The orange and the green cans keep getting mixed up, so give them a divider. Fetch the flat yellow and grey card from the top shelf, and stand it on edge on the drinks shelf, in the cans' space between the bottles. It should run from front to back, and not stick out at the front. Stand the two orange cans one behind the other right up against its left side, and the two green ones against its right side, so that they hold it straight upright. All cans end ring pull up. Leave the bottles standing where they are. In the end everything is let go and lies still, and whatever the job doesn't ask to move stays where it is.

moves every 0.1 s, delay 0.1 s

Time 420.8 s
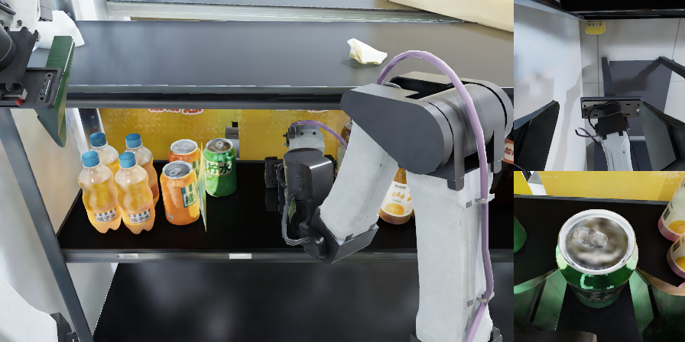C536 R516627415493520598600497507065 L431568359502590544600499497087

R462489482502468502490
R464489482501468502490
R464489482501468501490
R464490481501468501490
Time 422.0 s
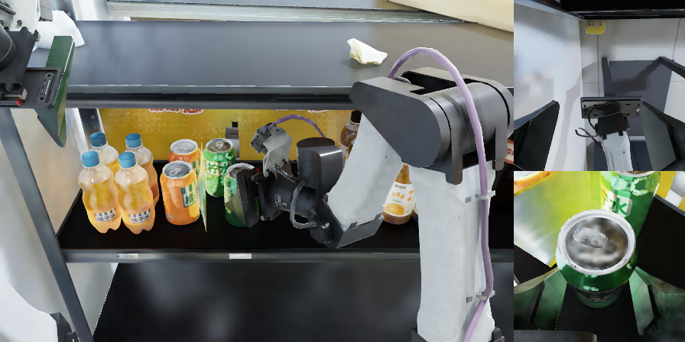C536 R490627408426521564566502575065 L431568359502590544600499497087

R482490497502486502490
R484492498502489502490
R486493499502491502490
R485493501502492502490
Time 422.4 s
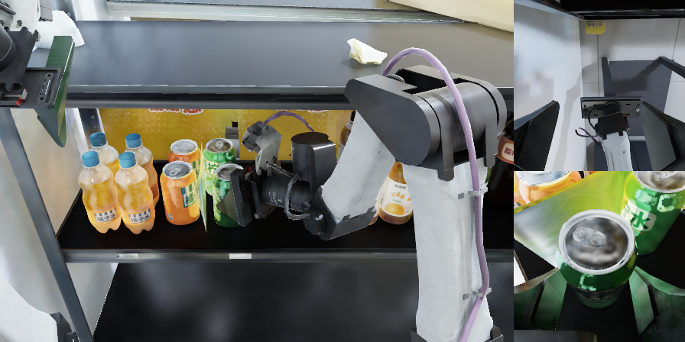C536 R485627407419521555556502583065 L431568359502590544600499497087

R488494500502494502490
R488495500502495501490
R488496500502495501490
R487498501501495501490
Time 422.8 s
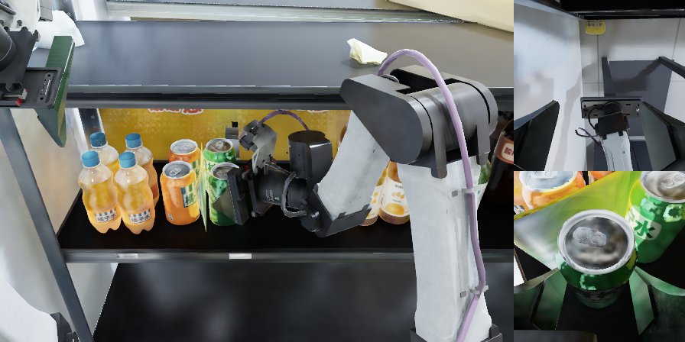C536 R483627408417520552553502585065 L431568359502590544600499497087

R489498500501496501490
R491498498501497501490
R492498496500497501490
R492498496
